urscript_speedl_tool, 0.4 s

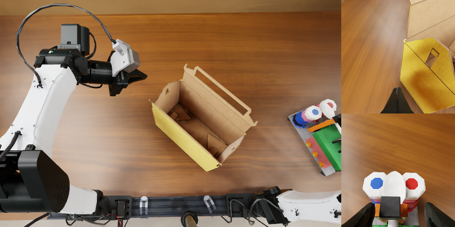R 514 616 185, -33 56 76, 91 -1 41, 51. L -78 566 292, 85 50 17, 21 -2 -98, 0. Camera 791, 0 95 31, 100 0 0

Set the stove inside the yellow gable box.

speedl(in_tool([-0.003, 0.001, 0.008, -0.01, 0.00, 0.01]), a=5) # right
rq_move(123) # right
speedl(in_tool([0.000, 0.000, 0.000, 0.00, 0.00, 0.00]), a=5) # left
rq_move(255) # left
